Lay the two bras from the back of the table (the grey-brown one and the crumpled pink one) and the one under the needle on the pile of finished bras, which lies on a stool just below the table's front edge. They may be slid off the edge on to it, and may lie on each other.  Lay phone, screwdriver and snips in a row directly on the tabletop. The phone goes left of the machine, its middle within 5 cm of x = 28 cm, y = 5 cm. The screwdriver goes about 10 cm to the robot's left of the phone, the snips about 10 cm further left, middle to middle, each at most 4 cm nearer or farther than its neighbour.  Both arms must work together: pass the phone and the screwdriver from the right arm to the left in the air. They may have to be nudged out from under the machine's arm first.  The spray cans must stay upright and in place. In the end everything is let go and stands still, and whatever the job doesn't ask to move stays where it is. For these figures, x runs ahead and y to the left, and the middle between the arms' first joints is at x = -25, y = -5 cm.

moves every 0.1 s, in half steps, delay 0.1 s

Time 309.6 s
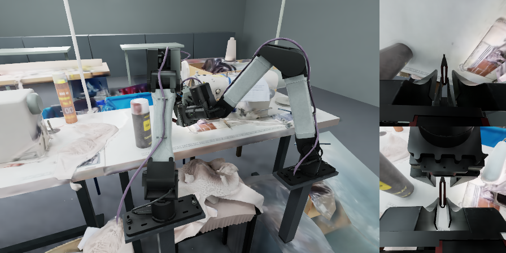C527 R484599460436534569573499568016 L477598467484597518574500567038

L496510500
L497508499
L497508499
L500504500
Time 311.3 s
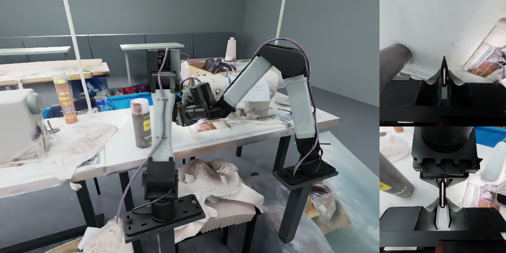C527 R484598460436534569573499568016 L477599467485597517574500567017

hold
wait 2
R499500498499500498521
R499500498499500498521
R499500498499500498518
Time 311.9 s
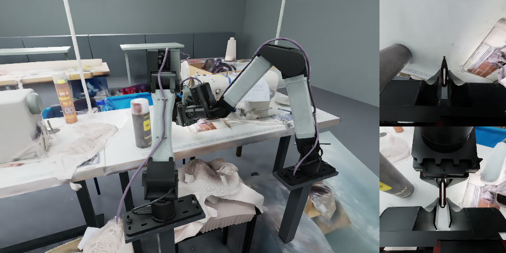C527 R483598460436533569573499568026 L477599467485597517574500567017

R502504496
R503506498
R502506496
R502506496
R503506498
R503506498
R510502489
R515498483
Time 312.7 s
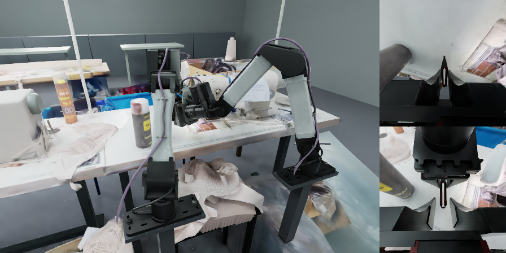C527 R483598461436533569573499568036 L477599467485597517574500567017

R534488467 L490502504
R552480455 L483502511504502502490
R579482465501510502500 L462502526508506505490
R592486485502520503500 L443502538511510510490
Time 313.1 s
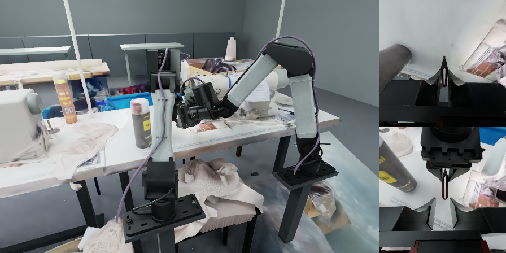C527 R487597455435535567571499570036 L476599468485597517574500567017

R588498501501524502500 L441502542511510510490
R589502517502526503500 L433502547515512512490
R592500527503530505500 L429500552516516514490
R602502531504532507500 L421500559518518514490
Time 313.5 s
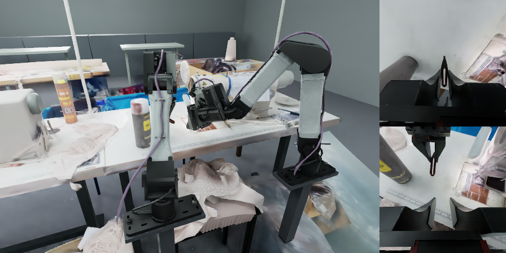C527 R498599452440537571575498566036 L467600472482596522577500564017

R576492530505528508500 L441498549516514511490
R574488536506528510500 L435500539514516510490
R578488538507528512500 L429500530514518510490
R598496543506532510500 L415502530514522510490
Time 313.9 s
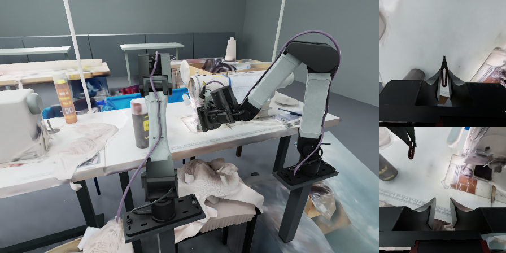C527 R509601455448538576582497558036 L457600477479594528580500560017

R597498545506532510500 L406506519513522506490
R586494547508530509500 L406510505509524504490
R582492548508528509500 L414516495506526501490
R581492553508526509500 L424512488504528500490
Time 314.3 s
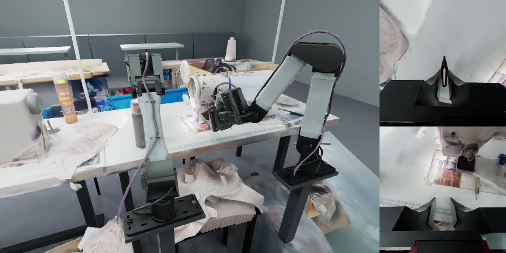C527 R523604460458539582588497547036 L441601477477591533584502555017

R583494557508526509500 L429508488505530497490
R572494551508520509500 L440508488505528497490
R566498548508516509500 L451512481501526494490
R565502551508514505500 L464522476497524492490
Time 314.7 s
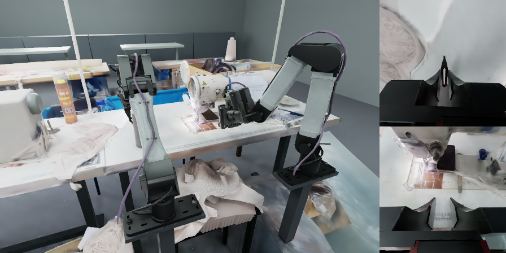C527 R535605469469537588594498534036 L427603473480592534588502547017

R553504540507510503500 L478522481497520492490
R543510532504508500500 L485534472491520489490
R534510521 L487540468487518487490
R529510517503502501500 L490542466485516488490
